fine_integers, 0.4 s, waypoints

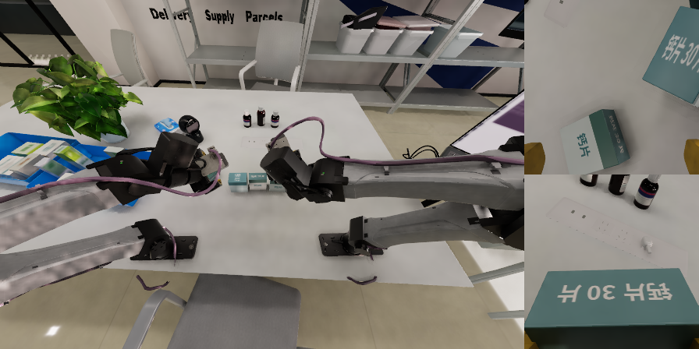R 240 -75 169, 88 10 -46, 25 -92 29, 64. L 219 161 141, 64 -28 -72, -74 -48 -47, 80. Camera -89 -3 547, 58 -2 -82, -2 -100 1
23996,-7549,16869,25238,5723,15667,6359,21885,16054,14056,-23419,15354,-11248,7975

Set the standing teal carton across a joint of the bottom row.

22316,-3849,16233,24129,597,19396,5578,25262,20257,14992,-17941,23940,-4057,8025
